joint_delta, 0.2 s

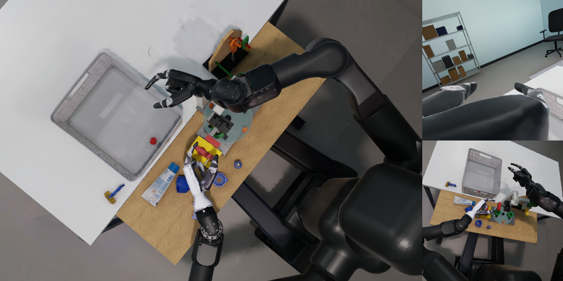R joints -107 -26 94 17 132 4 -47, 599 53 362, 46 89 4, 86 -43 -29, 50, tips -30 88 162, -35 155 176, -32 94 110, -52 98 108, -68 101 103. L joints -41 52 -64 -24 -56 -4 37, 416 77 193, 0 -100 9, 100 0 -1, 57, tips -7 102 161, -6 180 165, 9 105 109, 27 109 111, 48 115 108. Camera 356 140 1351, 6 -8 -99, -81 -59 0

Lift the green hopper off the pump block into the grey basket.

R516428494451490503535497i500500500 L500500500500500500500504t500501500i500500500l500500500
